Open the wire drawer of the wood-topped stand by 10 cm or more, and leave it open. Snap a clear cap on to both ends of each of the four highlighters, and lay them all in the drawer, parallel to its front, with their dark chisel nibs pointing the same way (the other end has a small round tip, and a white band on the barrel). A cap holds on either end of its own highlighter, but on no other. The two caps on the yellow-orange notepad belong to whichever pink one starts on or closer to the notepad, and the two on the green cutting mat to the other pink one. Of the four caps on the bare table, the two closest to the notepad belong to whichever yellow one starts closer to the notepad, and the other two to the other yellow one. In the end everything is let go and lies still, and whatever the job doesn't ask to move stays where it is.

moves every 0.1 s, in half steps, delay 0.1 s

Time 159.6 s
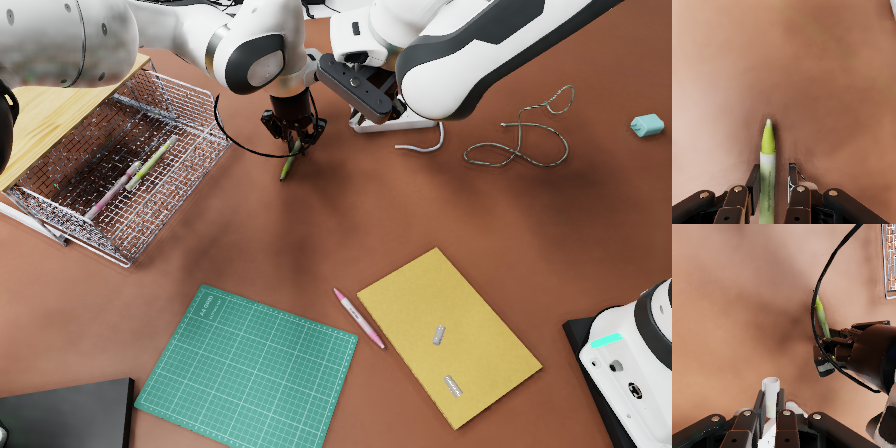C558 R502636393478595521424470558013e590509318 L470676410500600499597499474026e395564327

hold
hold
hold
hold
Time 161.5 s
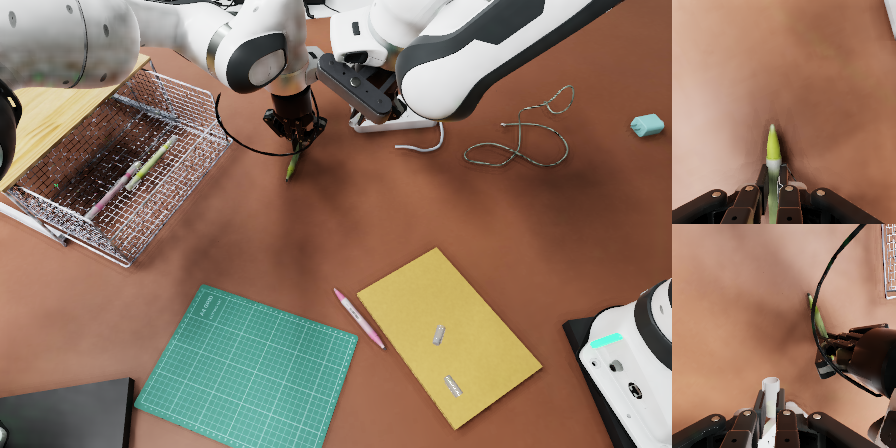C558 R502636393478595521424469558013e590509318 L471675411500600501597500475012e395564327

R491488531503500505490 L493414492485508483490
R483482550507498508490 L491408488479510475490
R477476568507496511490 L491408483474514469490
R475478567507494511490 L495424478475514470490
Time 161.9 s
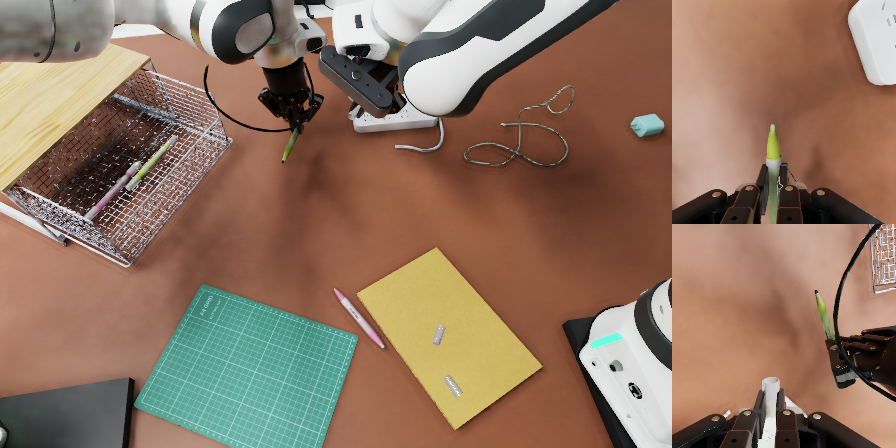C558 R502634397475594524426465558013e591510318 L471663414508600497595491470012e391559328

R471478579506494512490 L495422481478514470490
R467480586507494513490 L496422479479514468490
R462480593506492515490 L500420477478516467490
R462478600508492516490 L499414479479516465490
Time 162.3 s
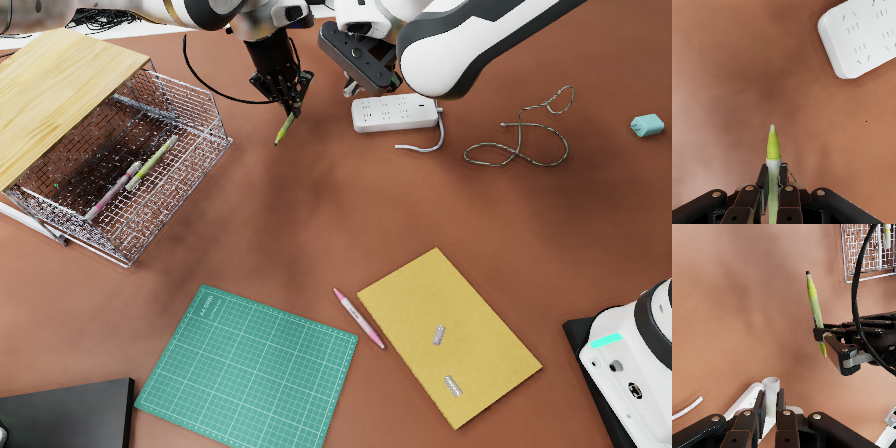C558 R500629405470591528427459555013e591510320 L470654414520597489591478466012e385555330

R459478603506492518490 L498410483479516465490
R458478602506492518490 L498410486479514465490
R453478601506492518490 L500404490480516464490
R452476602508492519490 L503400492481516460490
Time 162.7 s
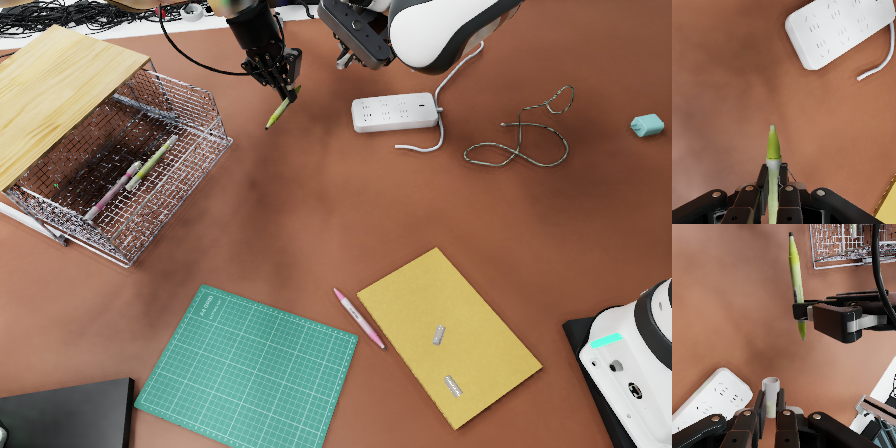C558 R496624419462586533430450551013e590512327 L469642413534591478583460462012e378552332

R456482588506494515490 L507410495483514464490
R457482586506494515490 L505414497484512465490
R457484581506494515490 L507420498486512466490
R461486571504494514490 L508430499488510470490
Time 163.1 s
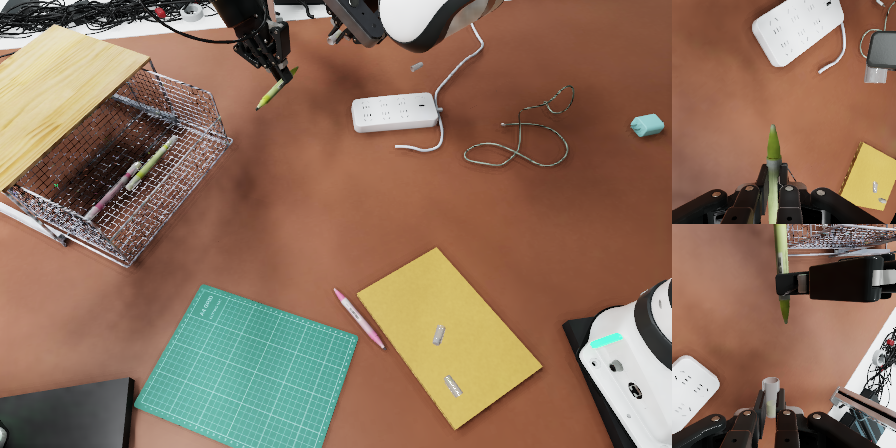C558 R492619431457582537432443547013e590515333 L469631413546583469574445461012e373552334

R458490546503494512490 L510438500490508471490
R455494525501496511490 L510446503490508474490
R453496508501496508490 L510452503489506476490
R462498506499496507490 L510464503492504481490
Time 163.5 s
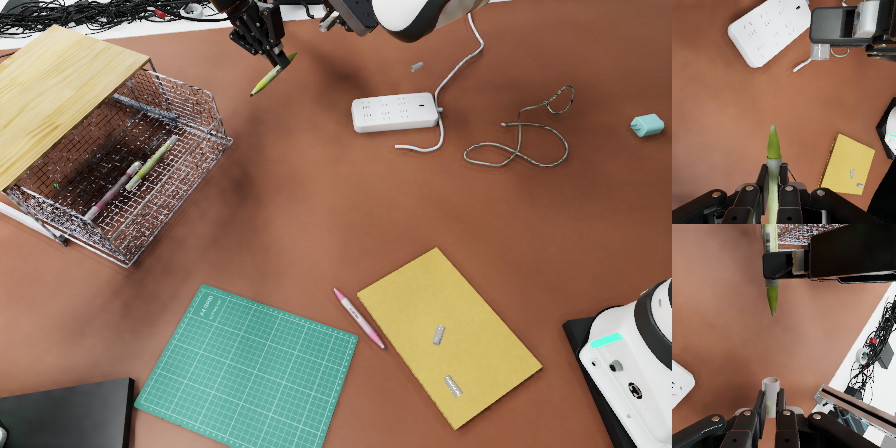C558 R489617436452579539434439544013e589517337 L469623413552578465567437460012e370552336

R468502502 L509472505492504484490
R475504503 L509474502494504485490
R474504500 L509474502494504485490
R474506497 L508474503494502485490
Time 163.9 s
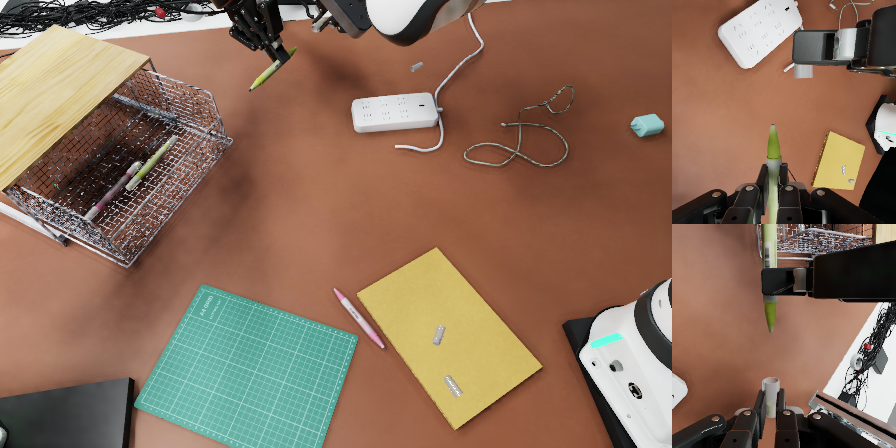C558 R485616434451578539434438543013e589517337 L469621413555575463564434460012e370553336

R479506501 L506476502494502488490
R483506502 L506478502494502488490
R486506502 L506480502496502489490
R489506504 L506480502496502489490
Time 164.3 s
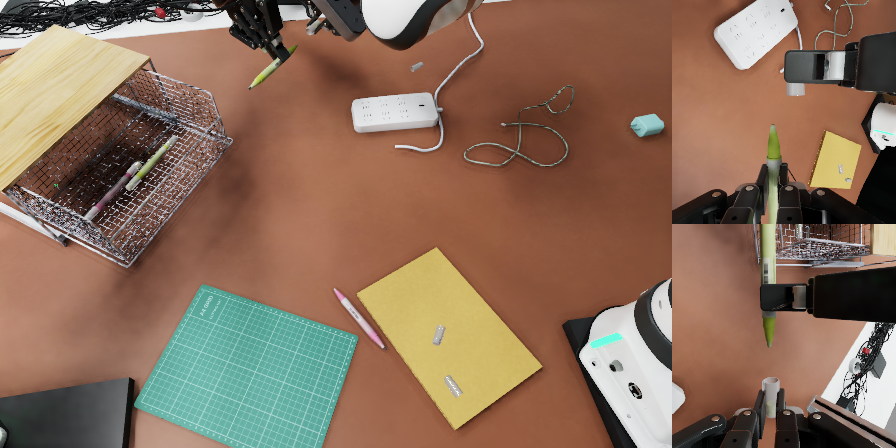C558 R483616432450578538435437543013e588517337 L469620413556574462562433460012e369554337

R491506505 L506482502495502491490
R494506508 L503486502496500492490
R495506509 L502492504497500495490
R495506509 L502496501
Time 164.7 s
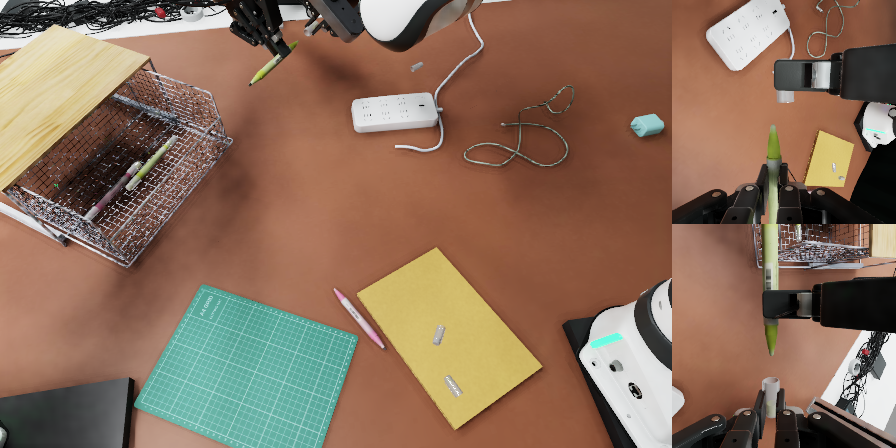C558 R482616431450578538435437543013e588517337 L470618414558571461560430461012e369555337

R495506509
R495506509
R494504508
R492502507
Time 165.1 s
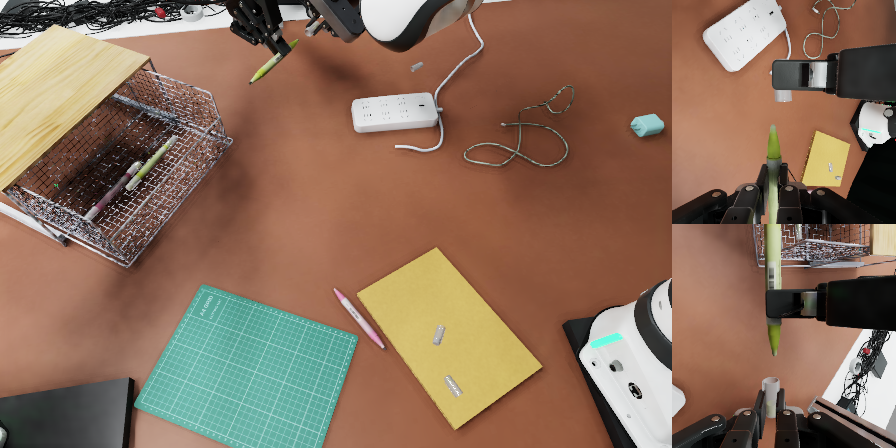C558 R483617432450578538435438543013e588517337 L470618414559570460559429462012e369556338

R492500507
R493500505
R496500502
hold
